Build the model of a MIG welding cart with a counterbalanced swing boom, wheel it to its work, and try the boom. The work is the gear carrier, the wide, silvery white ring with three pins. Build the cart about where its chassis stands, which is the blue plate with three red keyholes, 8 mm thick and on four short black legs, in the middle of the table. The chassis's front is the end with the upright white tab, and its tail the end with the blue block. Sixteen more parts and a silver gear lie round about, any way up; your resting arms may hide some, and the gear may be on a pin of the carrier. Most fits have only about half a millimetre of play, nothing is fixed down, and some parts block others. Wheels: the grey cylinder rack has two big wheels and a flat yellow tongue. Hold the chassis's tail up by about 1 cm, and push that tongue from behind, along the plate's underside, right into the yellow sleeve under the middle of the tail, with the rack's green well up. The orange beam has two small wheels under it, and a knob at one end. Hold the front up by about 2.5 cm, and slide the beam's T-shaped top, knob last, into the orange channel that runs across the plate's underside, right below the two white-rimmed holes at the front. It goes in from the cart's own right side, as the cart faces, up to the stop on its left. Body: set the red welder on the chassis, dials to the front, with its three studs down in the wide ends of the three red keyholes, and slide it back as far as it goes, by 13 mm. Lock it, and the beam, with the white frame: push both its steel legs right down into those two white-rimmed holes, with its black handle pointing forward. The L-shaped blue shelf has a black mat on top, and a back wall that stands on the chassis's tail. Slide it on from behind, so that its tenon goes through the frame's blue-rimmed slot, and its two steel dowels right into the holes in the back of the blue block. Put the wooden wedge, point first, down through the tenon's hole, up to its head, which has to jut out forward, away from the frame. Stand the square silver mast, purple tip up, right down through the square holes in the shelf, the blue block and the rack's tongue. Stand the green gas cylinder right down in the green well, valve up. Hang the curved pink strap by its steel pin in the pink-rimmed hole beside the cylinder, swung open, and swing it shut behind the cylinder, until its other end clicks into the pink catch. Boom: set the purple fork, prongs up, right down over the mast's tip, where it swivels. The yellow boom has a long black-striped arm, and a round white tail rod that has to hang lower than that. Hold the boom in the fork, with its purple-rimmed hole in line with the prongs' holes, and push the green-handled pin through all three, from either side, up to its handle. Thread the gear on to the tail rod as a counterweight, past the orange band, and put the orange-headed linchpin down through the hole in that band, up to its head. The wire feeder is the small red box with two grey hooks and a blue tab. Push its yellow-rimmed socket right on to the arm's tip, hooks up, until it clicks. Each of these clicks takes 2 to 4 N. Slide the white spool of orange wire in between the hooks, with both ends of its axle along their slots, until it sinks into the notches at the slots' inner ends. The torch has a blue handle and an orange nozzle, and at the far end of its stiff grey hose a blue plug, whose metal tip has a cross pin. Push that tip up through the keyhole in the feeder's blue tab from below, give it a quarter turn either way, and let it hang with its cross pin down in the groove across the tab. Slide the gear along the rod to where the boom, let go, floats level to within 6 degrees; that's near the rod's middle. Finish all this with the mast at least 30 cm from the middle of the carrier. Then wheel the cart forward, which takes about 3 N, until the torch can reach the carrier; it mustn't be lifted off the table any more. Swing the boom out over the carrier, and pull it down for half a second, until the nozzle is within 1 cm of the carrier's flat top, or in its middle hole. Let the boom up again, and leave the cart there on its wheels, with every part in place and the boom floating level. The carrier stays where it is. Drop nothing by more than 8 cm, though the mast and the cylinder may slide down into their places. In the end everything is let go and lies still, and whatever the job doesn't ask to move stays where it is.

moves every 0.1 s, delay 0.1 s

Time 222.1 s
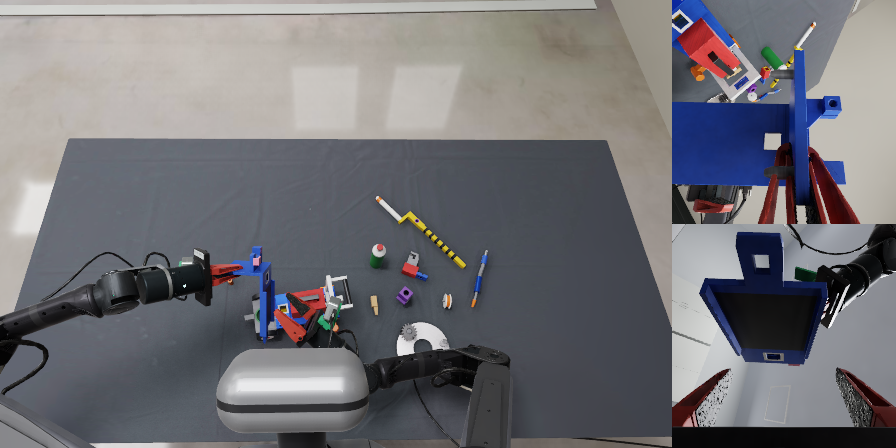C563 R474736323428466561485423439094 L455724336577551538503438578006

L503498497498499497494
L504497497498499496494
L504497497498500496494
L503498497498500496494
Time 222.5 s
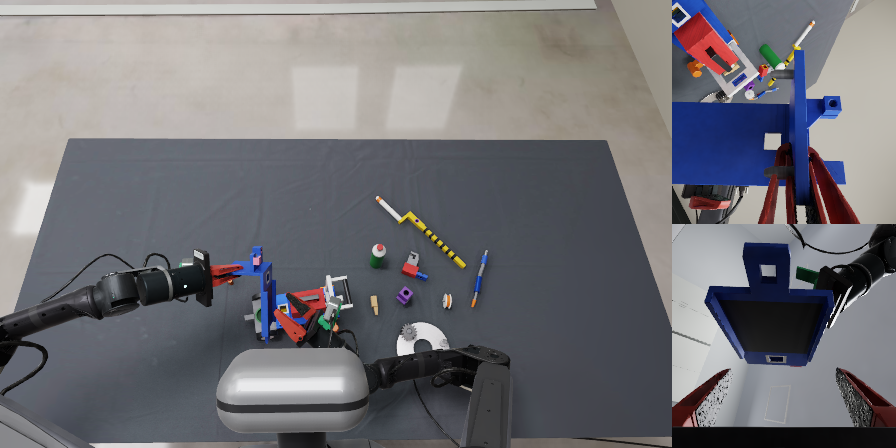C563 R474736323428466561485423439094 L456724336578550539501438578006

L503498497498499497495
L502499498498499497494
L503500498
L502500499
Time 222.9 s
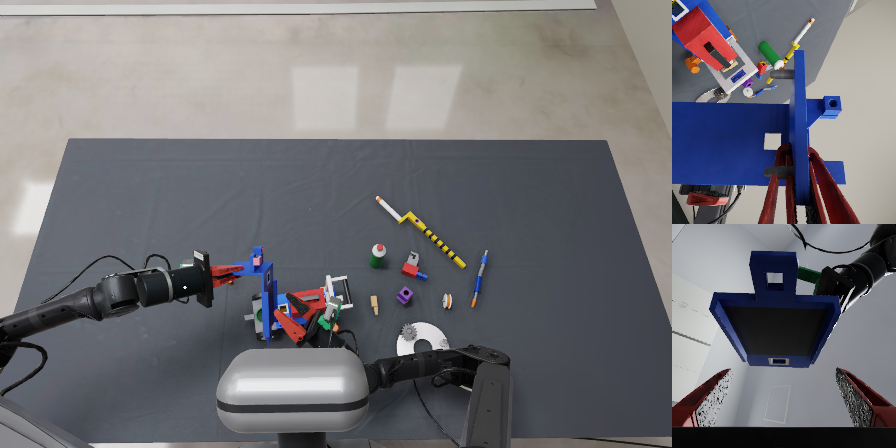C563 R474736323428466561485423439094 L456723336578549539499438579006

L502500499
hold
hold
hold
